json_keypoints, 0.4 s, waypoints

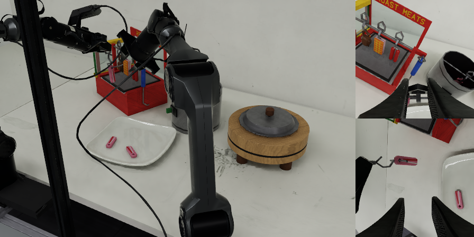R 343 116 263, 24 69 -68, 10 -72 -69, 30. L 380 230 279, 86 -18 -48, -2 -95 32, 21. Camera -546 -541 711, 76 42 -50, 49 -87 0
{"right": {"points": [314.2, 33.3, 345.1, 340.2, 133.9, 280.0, 345.4, 98.1, 245.8]}, "left": {"points": [277.1, 252.3, 336.7, 379.3, 210.8, 285.4, 380.3, 249.4, 272.3]}}

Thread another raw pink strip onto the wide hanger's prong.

{"right": {"points": [291.7, 22.2, 325.9, 306.0, 111.8, 243.5, 325.2, 71.9, 219.0]}, "left": {"points": [277.1, 252.3, 336.7, 379.6, 220.6, 282.0, 380.0, 239.6, 275.6]}}
